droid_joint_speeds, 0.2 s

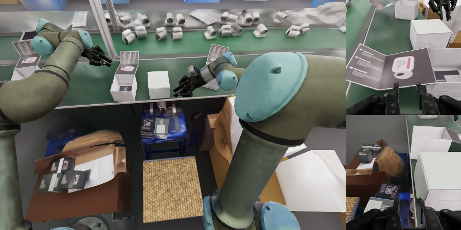R joints 79 -61 103 -117 -42 73, 604 -86 84, -1 76 -65, 100 1 0, 30. L joints 93 -30 41 -92 -139 -77, 825 281 117, -7 -76 -64, -100 9 0, 30. Camera 74 9 737, 51 -8 -86, -10 -99 4

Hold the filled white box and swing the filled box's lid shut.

[0.00, 0.00, 0.00, 0.00, 0.00, 0.00, 0.66, 0.00, 0.15, 0.19, -0.34, 0.00, 0.00, 0.66]
